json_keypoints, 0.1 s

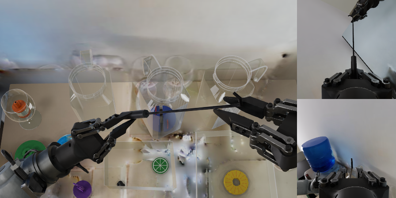R 299 -146 508, 55 75 -37, 74 -64 -21, 27. L 359 -6 316, 35 -84 42, -60 -55 -59, 14. Camera 115 -36 962, 40 -1 -92, -2 -100 0
{"right": {"points": [233.2, -236.6, 551.8, 281.7, -131.4, 512.8, 316.4, -161.5, 502.9]}, "left": {"points": [316.2, 94.3, 266.4, 348.5, -15.5, 306.3, 369.0, 3.3, 326.6]}}

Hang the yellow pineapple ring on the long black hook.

{"right": {"points": [228.2, -246.1, 549.4, 274.7, -141.2, 507.1, 310.2, -171.8, 497.3]}, "left": {"points": [316.3, 94.3, 266.2, 352.2, -12.1, 310.0, 365.3, -0.1, 322.9]}}
